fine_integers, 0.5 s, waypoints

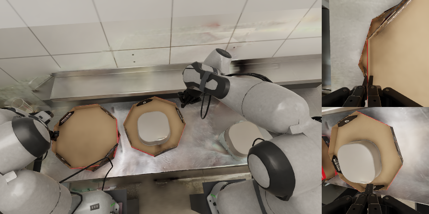R 444 -140 314, -16 37 -91, -6 -93 -37, 1. L 367 577 166, 0 -2 -100, 5 -100 2, 4. Camera 28 1 1213, 42 -3 -91, -8 -100 -1
44374,-13985,31424,-27505,434,2395,56,36732,57738,16598,31159,823,-41,355

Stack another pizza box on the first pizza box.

44376,-13976,31427,-27500,440,2395,6,37019,60347,10090,31020,795,-17,50
